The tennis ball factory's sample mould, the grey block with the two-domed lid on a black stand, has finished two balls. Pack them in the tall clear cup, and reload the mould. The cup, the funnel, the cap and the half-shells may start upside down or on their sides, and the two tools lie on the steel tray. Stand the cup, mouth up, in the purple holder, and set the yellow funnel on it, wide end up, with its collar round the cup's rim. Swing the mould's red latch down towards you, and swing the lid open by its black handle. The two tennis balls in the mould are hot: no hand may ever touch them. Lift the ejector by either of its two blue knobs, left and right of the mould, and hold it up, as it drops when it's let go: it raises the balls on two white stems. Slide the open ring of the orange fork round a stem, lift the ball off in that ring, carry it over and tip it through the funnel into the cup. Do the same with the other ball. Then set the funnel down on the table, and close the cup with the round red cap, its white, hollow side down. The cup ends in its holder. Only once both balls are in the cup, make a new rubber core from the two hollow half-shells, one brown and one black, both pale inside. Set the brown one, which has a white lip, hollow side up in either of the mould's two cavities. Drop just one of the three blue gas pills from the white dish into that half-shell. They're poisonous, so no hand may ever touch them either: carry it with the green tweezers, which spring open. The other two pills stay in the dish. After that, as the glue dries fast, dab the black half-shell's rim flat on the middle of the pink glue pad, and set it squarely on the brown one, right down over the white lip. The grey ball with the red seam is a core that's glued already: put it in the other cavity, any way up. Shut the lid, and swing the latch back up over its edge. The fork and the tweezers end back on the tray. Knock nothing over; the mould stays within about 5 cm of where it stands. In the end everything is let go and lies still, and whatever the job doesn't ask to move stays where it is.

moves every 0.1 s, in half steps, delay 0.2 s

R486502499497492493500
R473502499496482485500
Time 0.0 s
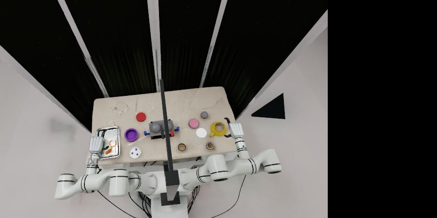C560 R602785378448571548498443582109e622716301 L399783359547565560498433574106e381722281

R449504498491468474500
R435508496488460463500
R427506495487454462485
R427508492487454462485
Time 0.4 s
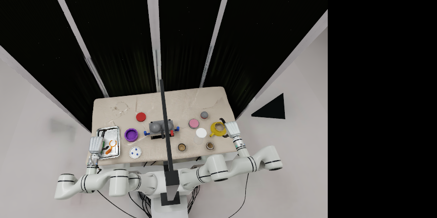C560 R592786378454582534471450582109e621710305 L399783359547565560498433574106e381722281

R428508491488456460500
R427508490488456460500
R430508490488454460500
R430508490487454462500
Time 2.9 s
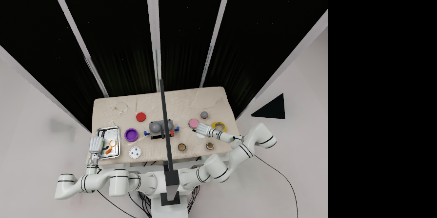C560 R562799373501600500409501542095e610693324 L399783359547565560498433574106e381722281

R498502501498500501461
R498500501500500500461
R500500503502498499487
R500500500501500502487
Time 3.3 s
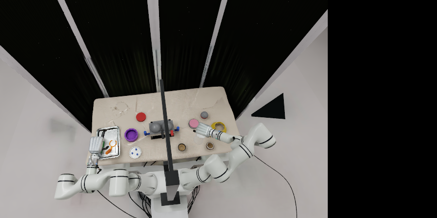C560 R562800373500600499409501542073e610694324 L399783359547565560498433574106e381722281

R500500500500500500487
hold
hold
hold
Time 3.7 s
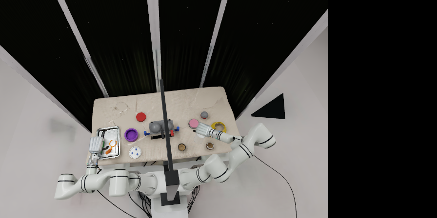C560 R562800374501600500409501542073e610694324 L399783359547565560498433574106e381722281

hold
R500488500 L511496501501504494500
R500474500 L525492503502508490500
R494456502501500504490 L547484503505514483500
R490444500502500509490 L561478505505518475500
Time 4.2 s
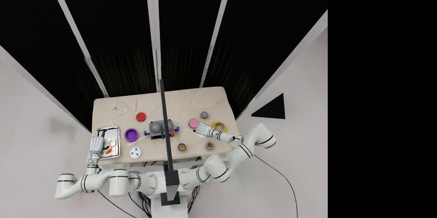C560 R562798373500600499409501542073e609692323 L401782360551563559498432574106e381722281

R474444500502498519490 L569476506506520472491
R463452499500498526490 L571476505507520474491
R448454499500498538490 L582472506508524468500
R436452500501498548490 L593466507508528462500
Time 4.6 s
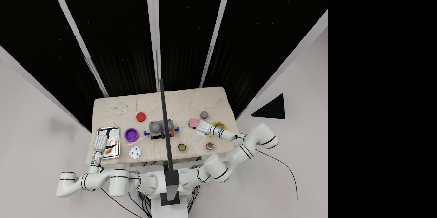C560 R556787373487599499410489542073e609688321 L414778360569549553494430571099e382725284

R423450498499496555490 L607462508510530458500
R415446500497494559490 L614460510510532456500
R412448499496494562490 L617458511512534454500
R412450499495494563490 L616456509512534454500
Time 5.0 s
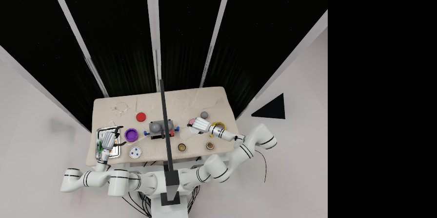C560 R541776373450587496420456541073e611698324 L435770362590521538487429569099e384732291

R412452499492494563490 L596464507510528461500
R412454499492494560490 L575472506507522471500
R411458498491494562490 L538486503504510486500
R409460499490494564490 L513494500502502496500
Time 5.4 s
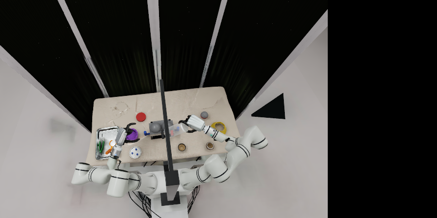C560 R525768372421560489441430542073e611715329 L453764364598495521482429568099e388741298

R418466497493496555490
R427472495492496548490
R450480499494498533490
R469488500498500520490
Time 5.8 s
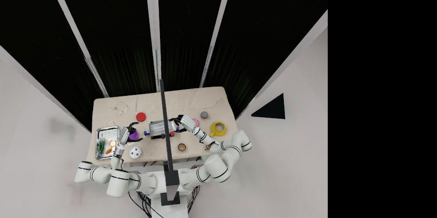C560 R506760372403518482475415546073e602739334 L457763364598491518481429568099e390744301

R487492503500500510490
R496498501
hold
hold
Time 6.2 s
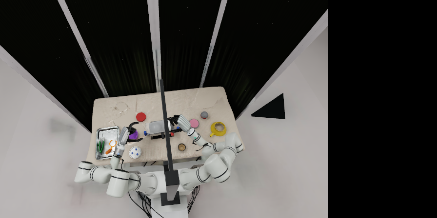C560 R502759372402510482483413547073e596747334 L457763364598491518481429568099e390744301

hold
L524496504
L542492507
L538494505498502501500
L529498504
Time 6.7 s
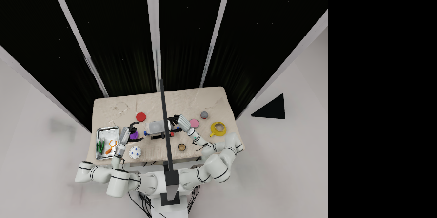C560 R502759372402509482483413547073e596747334 L461761364598491519481429567099e391745301

L529500504
L529498504
L519498505
L515500503
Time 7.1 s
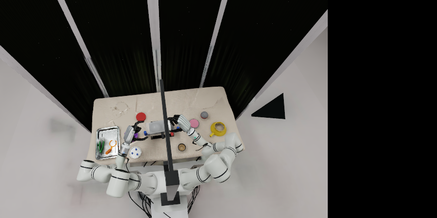C560 R502758372402509482483413547073e596747334 L466761365598492519481429568099e392746303

L515502503
L517500502
L517500502
L518500503
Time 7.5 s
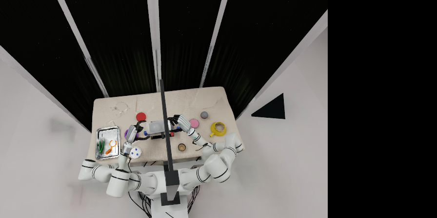C560 R502758372402509482483413547073e596747334 L469761366598492519481429568099e393747304

L515500503
L508500501500502500460
L503502500501502502460
L503502500501500502487
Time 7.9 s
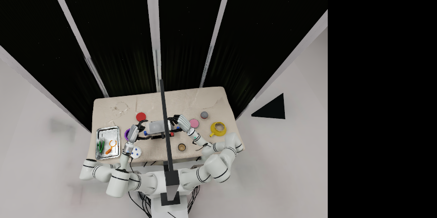C560 R502759372402509482483413547073e596747334 L471760366598492519481429568086e394748305

L503502500498500501488
L502500499498500501488
L502502499500502500488
hold
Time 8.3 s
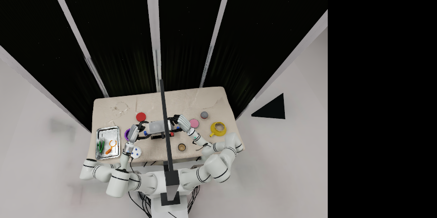C560 R502759372402509482483413547073e596747334 L471760367598492519481429568073e394748305

hold
hold
hold
R500498500500500500529
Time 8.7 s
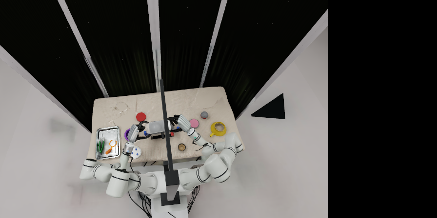C560 R502759372402509482483413547073e596747334 L471760367598492518481429567073e394748305

R500498500500500500529
R500500500500500500517
hold
hold
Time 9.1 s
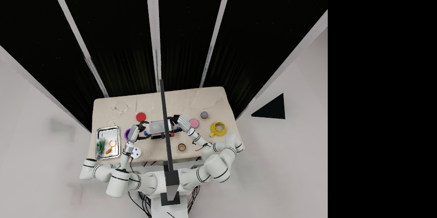C560 R502758371402509482483413547090e596747334 L472761366598492518482429568073e394748305

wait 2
R511500501
R522498505
R543498509
R554498510
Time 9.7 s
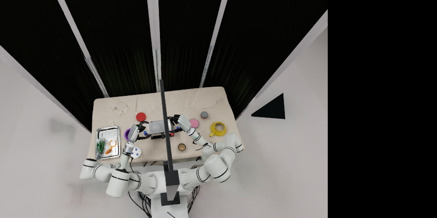C560 R503758372402509482483413547090e597746334 L472761366598492518482429568073e394748305

R554498510
R546498509
R532500505
R520502502
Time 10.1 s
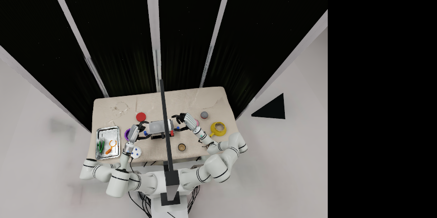C560 R514757374402509482484413547090e601743333 L472761366598492518482429568073e394748305

R510502500
R504502499
hold
hold
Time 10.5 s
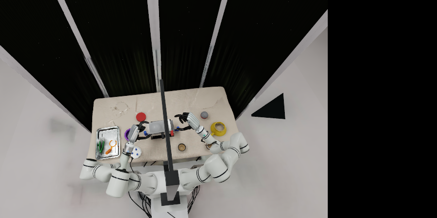C560 R517756374402509482483413546090e602742332 L472761366598492518482429568073e393746305

hold
L487500503503502516490
L474502506507504531490
L464508509511506548490
L459512510513506557490
L468508508508506542490
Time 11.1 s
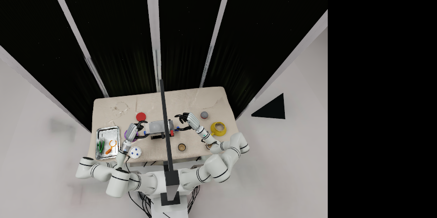C560 R517757374402509482483413547090e602742332 L468761367598506517494425565073e391740306

L480506504503504526490
L494506499501502514490
hold
hold
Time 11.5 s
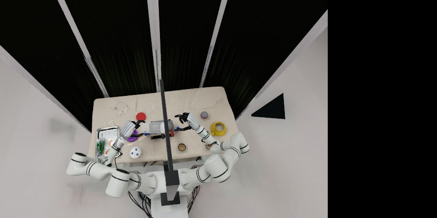C560 R517757374402509482483413547090e602742332 L462762369594530515515422561073e387727307

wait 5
L487502503504502515490
L475506507510504531490
L472508510512504537490
L474510509509504536490
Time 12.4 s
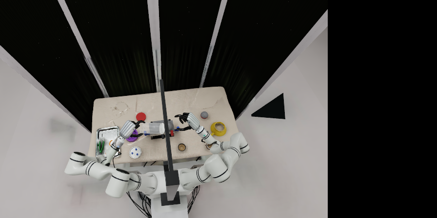C560 R517757374402509482483413547090e602742332 L460763369590541515526423558073e386721307

L474512509509504536490
L471514508510504538490
L472516507510504538490
L472518507509502536490
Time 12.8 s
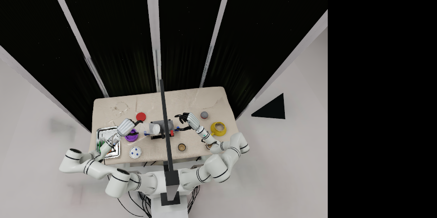C560 R517757374402509482483413547090e602742332 L455765371578560516545428553073e386712308

L474520506509502536490
L472520507507504538490
L472520507506504536490
L471522508507502538490
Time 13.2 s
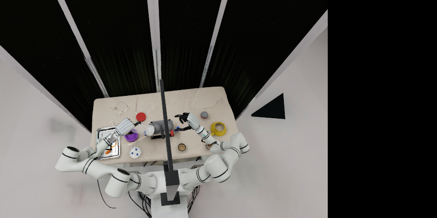C560 R517757374402509482483413547090e602742332 L448770373557580519567441546073e387702307

L472526507506502539490
L472526507505504537490
L471528508505504537490
L469530507505504537490
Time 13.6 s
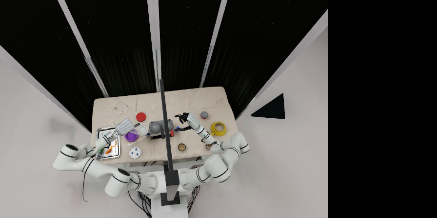C560 R517757374402509482483413547090e602742332 L443775374533591523582460542073e389695307

L471530508503504536490
L469530510503506536490
L471530508502506537490
L471532508502506537490
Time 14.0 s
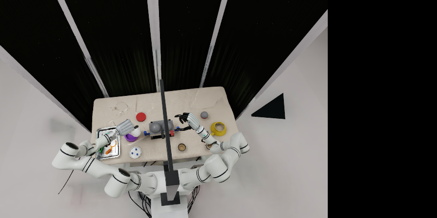C560 R517757374402509482483413547090e602742332 L437780376511596525590479538073e391690307

L482532507500504523490
L491532505499500508490
L500534503
L500534500
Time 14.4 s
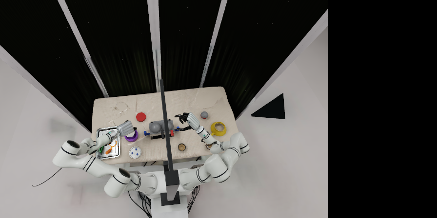C560 R517757374402509482483413547090e602742332 L432788377492596526594499534073e393689309

L507520487
L511508476
L505504493492500496490
L491504515485498494490
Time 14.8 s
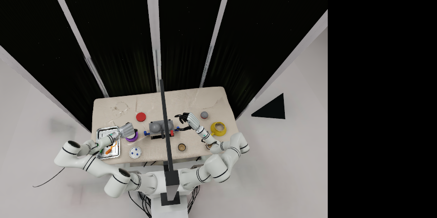C560 R517757374402509482483413547090e602742332 L434792375492596527594499533073e392693311

L489504524486502496490
L492506522483502495490
L495506522483502495490
L495508519485502494490
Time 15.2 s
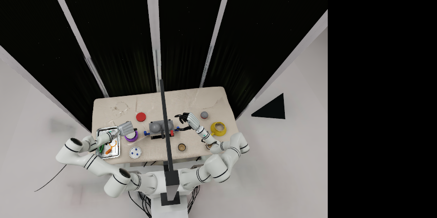C560 R517757374402509482483413547090e602742332 L432793379497599514594498535073e394692314

L496506511490502498490
L496506508492502499490
L495506509490502498490
L494508512490502498490
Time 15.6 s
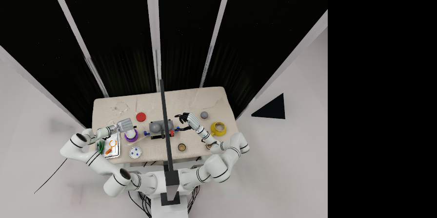C560 R517757374402509482483413547090e602742332 L431793382500600506594498535073e397693319

L495508507492500499490
L495508507
L493508508
L495504507
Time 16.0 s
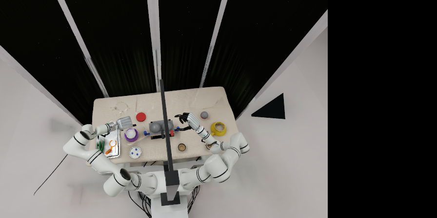C560 R517757374402509482483413547090e602742332 L430794384502600500594498535073e399694322

L497504503
hold
hold
hold
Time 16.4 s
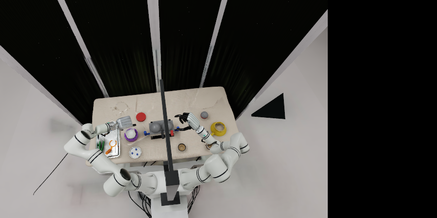C560 R517757374402509482483413547090e602742332 L430794385502600500594498535073e399695323

hold
L497508500
L497512500
L499512498
L499512498
L497514500
L497512500
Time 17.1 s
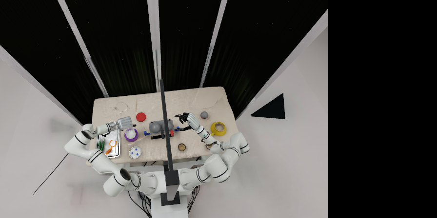C560 R517757374402509482483413547090e602742332 L430796385501600500594499534073e399696323

L498512501
L500514500
L500510500
L498504501
